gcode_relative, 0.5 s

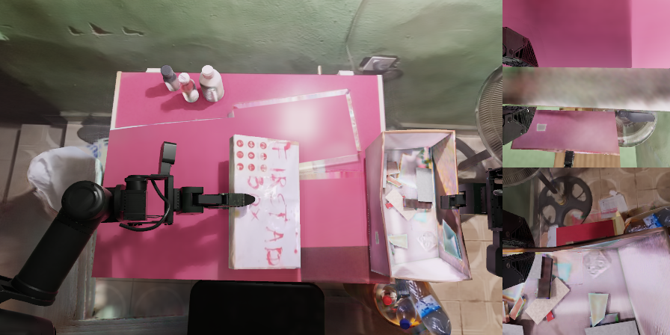R 408 -409 118, 7 -11 -99, 2 99 -11, 5. L 400 34 72, 9 -91 -41, 1 -41 91, 35. Camera 302 16 873, 22 2 -98, 4 -100 -1

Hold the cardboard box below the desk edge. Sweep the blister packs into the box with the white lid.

T1 G91 G1 X4.2 Y70.1 Z-1.6 A0.0 B0.0 C0.0 S0.0
T2 G91 G1 X0.0 Y-0.1 Z-0.8 A0.0 B0.0 C0.0 S29.5
